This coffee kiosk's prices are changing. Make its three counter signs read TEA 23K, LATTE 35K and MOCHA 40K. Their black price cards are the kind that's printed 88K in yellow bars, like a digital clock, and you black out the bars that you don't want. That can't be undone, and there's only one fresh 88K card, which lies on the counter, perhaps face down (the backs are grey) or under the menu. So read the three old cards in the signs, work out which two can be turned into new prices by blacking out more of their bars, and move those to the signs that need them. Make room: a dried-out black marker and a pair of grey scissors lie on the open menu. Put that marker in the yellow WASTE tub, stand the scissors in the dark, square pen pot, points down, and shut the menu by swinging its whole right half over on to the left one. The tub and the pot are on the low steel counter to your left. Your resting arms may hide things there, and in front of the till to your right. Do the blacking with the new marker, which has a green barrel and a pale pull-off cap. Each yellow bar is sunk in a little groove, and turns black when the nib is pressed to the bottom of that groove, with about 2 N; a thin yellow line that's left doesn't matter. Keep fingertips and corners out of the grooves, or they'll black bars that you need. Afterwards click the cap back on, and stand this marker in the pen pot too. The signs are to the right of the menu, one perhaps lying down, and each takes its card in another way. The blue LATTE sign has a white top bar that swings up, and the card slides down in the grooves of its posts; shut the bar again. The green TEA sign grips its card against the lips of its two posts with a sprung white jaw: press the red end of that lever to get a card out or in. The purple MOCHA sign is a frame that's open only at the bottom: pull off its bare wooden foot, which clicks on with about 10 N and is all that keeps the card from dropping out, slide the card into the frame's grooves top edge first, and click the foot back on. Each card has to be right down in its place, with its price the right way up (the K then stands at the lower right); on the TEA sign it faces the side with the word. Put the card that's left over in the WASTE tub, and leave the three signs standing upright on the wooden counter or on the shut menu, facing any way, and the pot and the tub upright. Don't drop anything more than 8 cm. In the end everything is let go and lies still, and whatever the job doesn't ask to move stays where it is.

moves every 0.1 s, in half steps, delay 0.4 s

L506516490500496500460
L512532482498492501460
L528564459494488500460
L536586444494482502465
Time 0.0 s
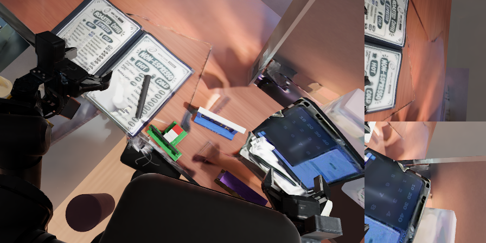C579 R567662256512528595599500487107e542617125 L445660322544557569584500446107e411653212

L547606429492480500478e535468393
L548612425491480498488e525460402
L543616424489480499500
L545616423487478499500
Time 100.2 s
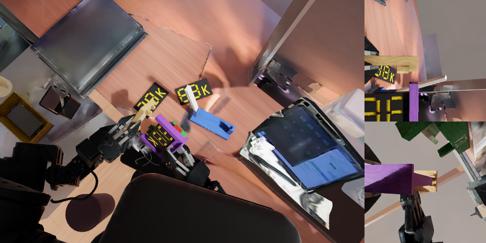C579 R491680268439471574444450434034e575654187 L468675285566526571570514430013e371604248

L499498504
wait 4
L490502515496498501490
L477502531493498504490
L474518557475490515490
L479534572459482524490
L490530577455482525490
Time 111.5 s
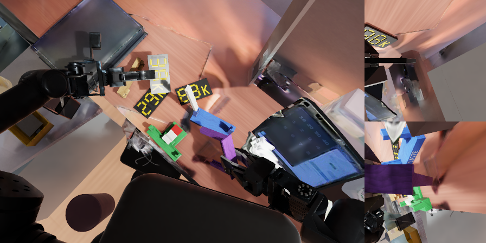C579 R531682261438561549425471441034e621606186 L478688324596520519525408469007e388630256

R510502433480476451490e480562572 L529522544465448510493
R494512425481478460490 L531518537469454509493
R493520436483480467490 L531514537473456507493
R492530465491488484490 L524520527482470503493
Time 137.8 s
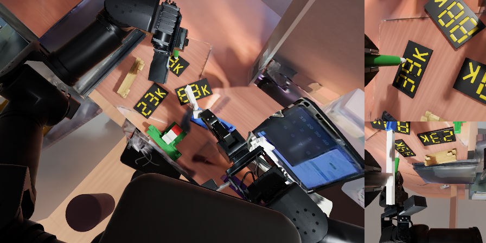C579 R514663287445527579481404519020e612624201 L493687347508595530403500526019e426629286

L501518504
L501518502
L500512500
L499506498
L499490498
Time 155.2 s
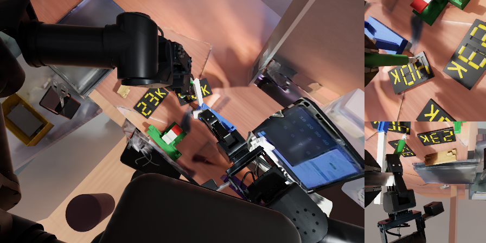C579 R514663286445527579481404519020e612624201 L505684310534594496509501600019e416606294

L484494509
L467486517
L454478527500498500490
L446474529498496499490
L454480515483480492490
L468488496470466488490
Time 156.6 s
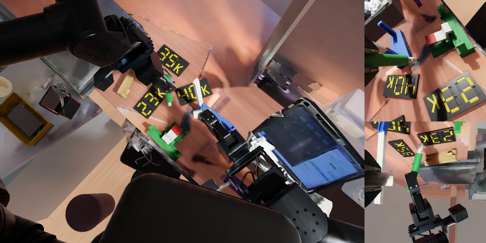C579 R514663286445527579481404519020e612624201 L491676309556580479473541587019e397605285

L475506476456452483490
L475508476456454483490
L476508471456456485490
L476506467454456484490
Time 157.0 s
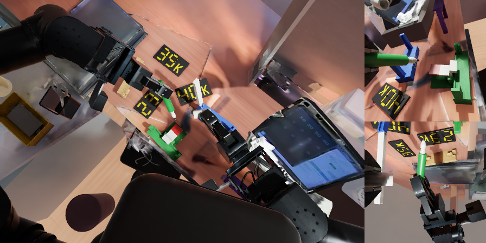C579 R514663286445527579481404519020e612624201 L489674304573564477456570556019e389606277

L476506467454454484490
L476508467454454484490
L478508465456456483490
L478508465456456483490
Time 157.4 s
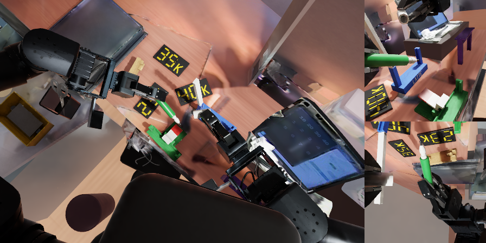C579 R514663286445527579481404519020e612624201 L485673300587547487455588515019e381605268

L480506464454456484490
L480506464454456484490
L480504464454456484490
L480504464454456484490
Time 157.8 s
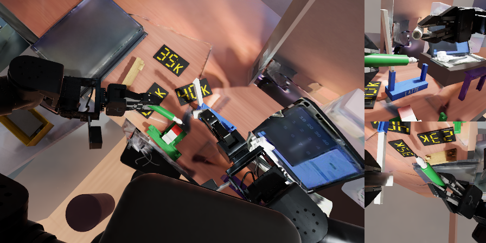C579 R514663286445527579481404519020e612624201 L481673295594532506470592473019e375601260

L485504467458460483490
L489504468460462484490
L511500480477478492490
L530496488491494498490
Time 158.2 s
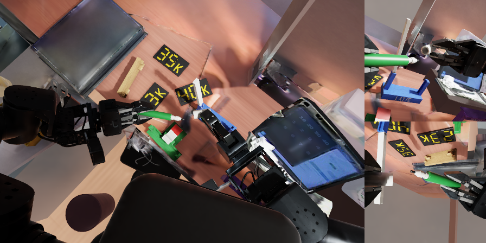C579 R514663286445527579481404519020e612624201 L477672290593525528497579439019e372598255

L524494497
L511496501
hold
hold
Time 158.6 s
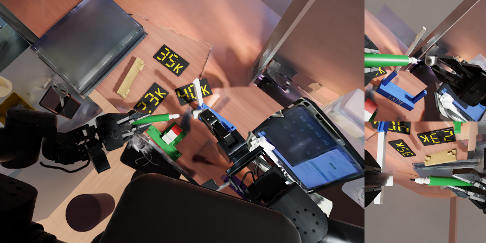C579 R514663286445527579481404519020e612624201 L477672286587525542518564425019e371597253

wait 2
L515500502
L530498502500498500490
L539490500
L539490500
L538490502
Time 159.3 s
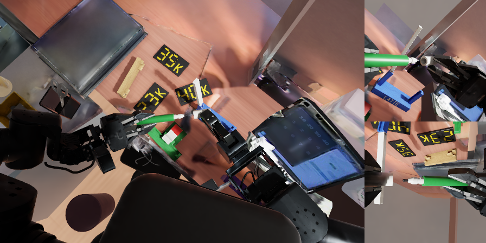C579 R514663286445527579481404519020e612624201 L480672286587525542518563425019e372599254

L538490502
L529490500
L523492500
L518494499
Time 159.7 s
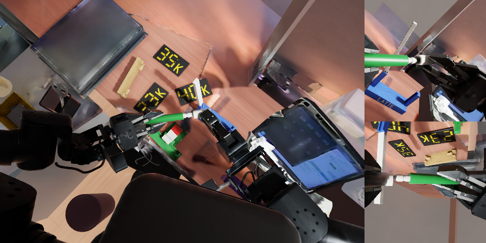C579 R514663287445527579481404519020e612624201 L486671287587525543519563425019e373603255

L518494499
L512494497
L506496498
L501496496
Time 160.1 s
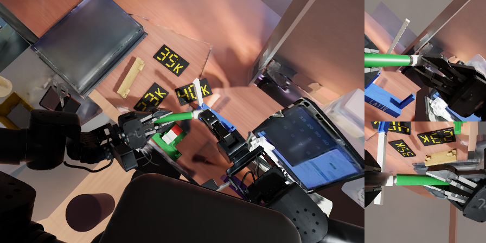C579 R514664287445527579481404519020e613624201 L491670287587525543519563425019e375606257

L497496497
L497496497
hold
hold
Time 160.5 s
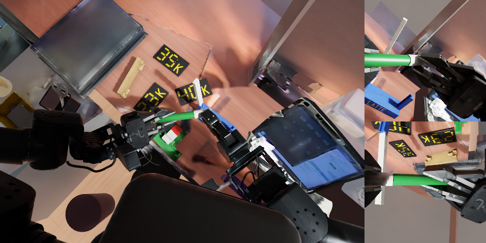C579 R514664287445527579481404520020e613624201 L493670287587525543519563425019e375607257

hold
R500500500500502500519
R500500500500502500519
R500502500500500500517
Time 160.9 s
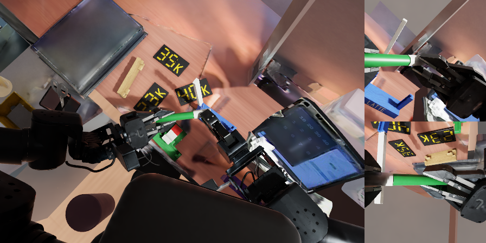C579 R514663287445527579481404519020e612624201 L492670287587525543519563425019e375606257

R502502501500500500505
R503502503
R503500503
hold
R514494484
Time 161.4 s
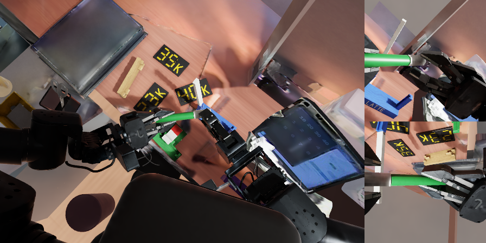C579 R513663286445527579481404519037e612624201 L492670287587525543519563425019e375606257

R526488466
R528488457
R524490460
R514496475
R505502488
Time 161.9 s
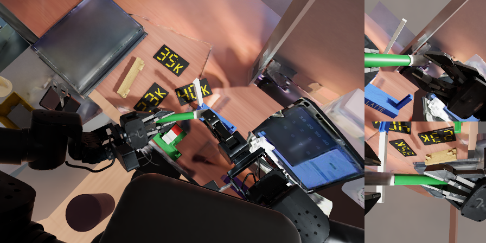C579 R516662285445526579481404519038e613623199 L492670287587525543519563425019e375606257

R499500496
R497500497
R497500497
R497500497
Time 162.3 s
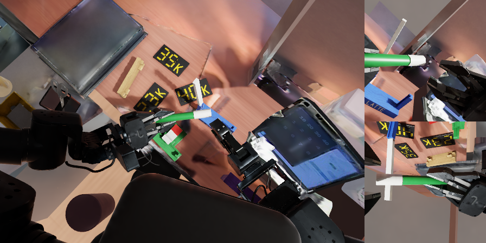C579 R520661279445527579481404519038e617618193 L492670287587525543519563425019e375606257

hold
hold
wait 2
L508510508509498504490
L517520516521494507490
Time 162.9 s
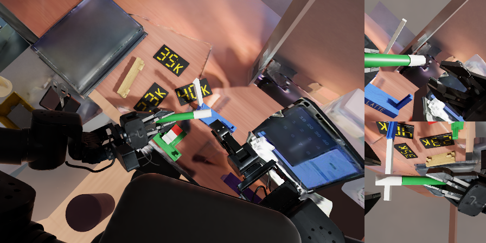C579 R520661279445527579481404519038e617618193 L492670287587525543519563425019e375607257

L529530531539498512490
L537538544552504517490
L522516542539518512490
L505496532521528509490
L478478541513538511490
L467470545508546512490
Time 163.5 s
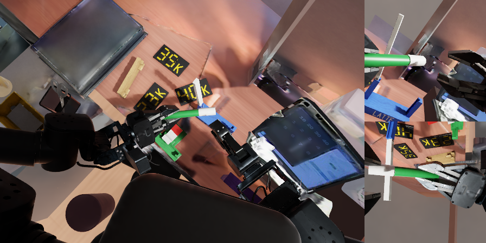C579 R520661279445527579481404519038e617618193 L496674292585521549514579441019e378612259

L454470558511542516490
L452476559513536515490
L436484568512534522490
L418490579512534530490
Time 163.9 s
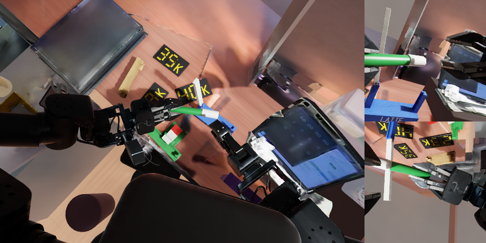C579 R519661279445527579481404519038e617618193 L497674295593522529495586450019e380611262

L419492581514524529490
L430494571511516526490
L421502561509518531490e514502519
L407502567510518535490e519504524
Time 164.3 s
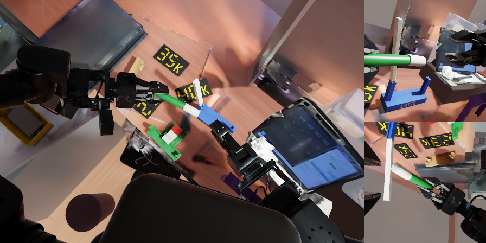C579 R519661279445527579481404519038e617618193 L486671304594535502469586459019e379605266

L398502568512516536490
L398502559510514537490
L408498550510510535490
L417498537510506530490
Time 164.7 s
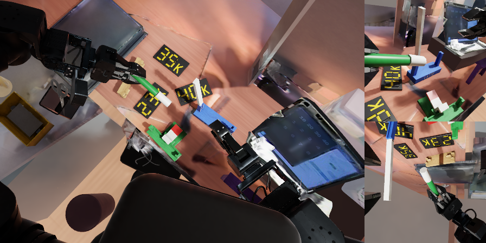C579 R519661279445527579481404519038e617618193 L469672316583555490444578472019e382603270

L397498516517496539490
L372496502522486550490
L367490479527476553490
L379490461530472550490
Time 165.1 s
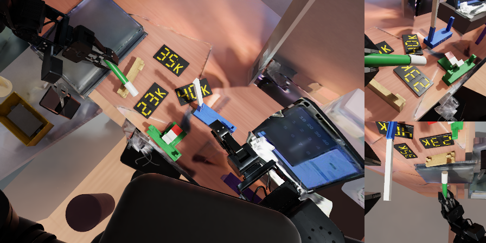C579 R519661279445527579481404519038e617618193 L449673325564575486424562483019e383601272

L385492443531468545490
L393492436531466543490
L396492431531466543490e488404397
L398492431530464541490e502414418
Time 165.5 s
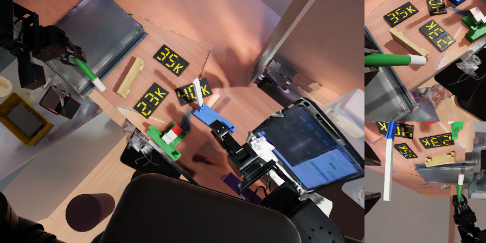C579 R519661279445527579481404519038e617618193 L424672326535593508409536480019e373589259

L404498431527466538490
L413506435525468537490
L452524455512480520490
L489542474499494504490
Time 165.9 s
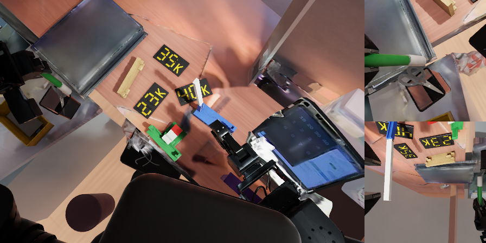C579 R519661279445527579481404519038e617618193 L401670317498593537409513461019e367572237

L497526497
L496510499
L496500501
hold
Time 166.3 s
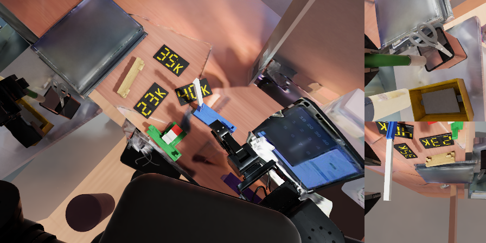C579 R519661279445527579481404519038e617618193 L387672307473584547415502447019e367566230

hold
L497518503
L495536504500504500490
L498570501
L498594499
L502596493
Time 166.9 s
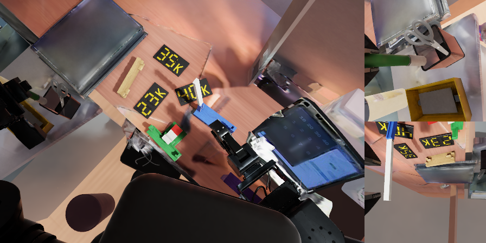C579 R519661279445527579481404519038e617618193 L387675307472584547415502447019e367568233

L500584494
L501564496
L501550496
L499526498500500500514
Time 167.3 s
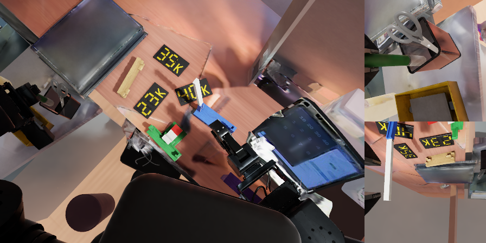C579 R519661279445527579481404519038e617618193 L386688308473584548414502448019e367576240

L499510498500500500512
L500500500500500500510
hold
hold
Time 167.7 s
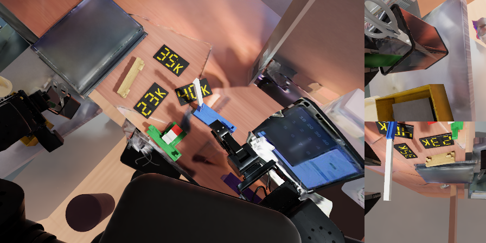C579 R519661279445527579481404519038e617618193 L387700307473584547414502448019e368585246

hold
hold
hold
hold
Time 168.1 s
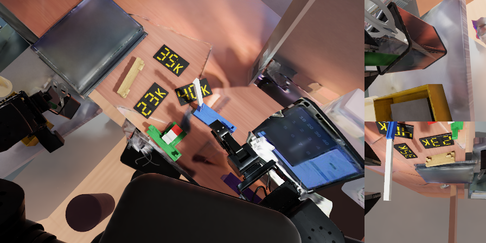C579 R519661279445527579481404519038e617618193 L386701307473584547414502448029e368585246

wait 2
L498480501
L498460501
L503434503501498502540
L510416506498498501540
L554446524487486506538
L593482545477474513520
L637508562476478504509
L633510567480480501500
